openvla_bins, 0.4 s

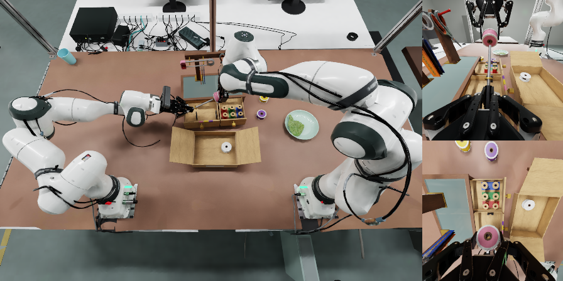R 44 -226 944, -19 38 91, 8 93 -37, 58. L -115 -175 1036, 91 9 41, 7 93 -36, 17. Camera 1027, -1 -37 -93

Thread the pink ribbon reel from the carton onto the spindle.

122 129 131 128 128 128 51 128 128 128 128 128 128 1
